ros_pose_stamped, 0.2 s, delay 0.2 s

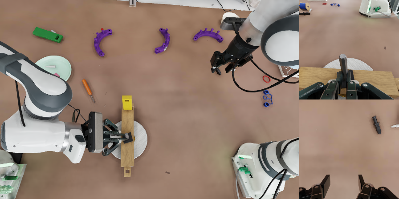R 339 -347 207, 0 1 -100, 3 -100 -1, 58. L 98 41 80, 7 -80 -60, -100 -9 1, 12. Camera -3 7 706, 38 -11 -92, -4 -99 10
right_pose: {position: {x: 0.3390, y: -0.3472, z: 0.2067}, orientation: {x: -1.000, y: -0.013, z: 0.001, w: 0.003}}
right_gripper: {position: 0.0582}
left_pose: {position: {x: 0.0980, y: 0.0411, z: 0.0802}, orientation: {x: 0.659, y: -0.603, z: 0.329, w: 0.306}}
left_gripper: {position: 0.0122}

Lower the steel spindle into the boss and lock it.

right_pose: {position: {x: 0.3390, y: -0.3474, z: 0.2068}, orientation: {x: -1.000, y: -0.013, z: 0.002, w: 0.003}}
right_gripper: {position: 0.0576}
left_pose: {position: {x: 0.0968, y: 0.0384, z: 0.0858}, orientation: {x: 0.660, y: -0.587, z: 0.345, w: 0.317}}
left_gripper: {position: 0.0000}
